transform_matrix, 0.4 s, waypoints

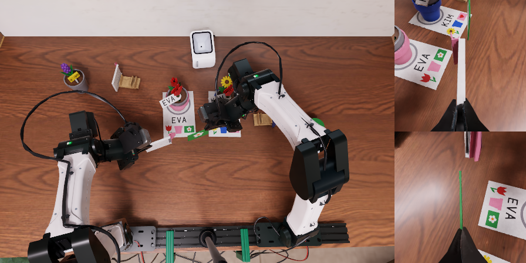R 311 -11 155, -25 65 -72, 94 34 -1, 1. L 256 172 162, 27 -72 -64, -94 -34 -1, 6. Camera 32 51 926, 33 -3 -94, -2 -100 3
right matrix: -0.235 0.940 -0.247 0.311 0.679 0.341 0.650 -0.011 0.695 -0.015 -0.719 0.155; gripper: 0.001
left matrix: 0.207 -0.940 0.270 0.256 -0.601 -0.340 -0.723 0.172 0.772 -0.013 -0.636 0.162; gripper: 0.006

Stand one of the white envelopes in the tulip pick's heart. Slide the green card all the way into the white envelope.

right matrix: -0.244 0.940 -0.241 0.309 0.660 0.342 0.669 0.013 0.711 0.004 -0.703 0.166; gripper: 0.000
left matrix: 0.207 -0.940 0.271 0.256 -0.601 -0.341 -0.723 0.172 0.772 -0.013 -0.636 0.162; gripper: 0.000
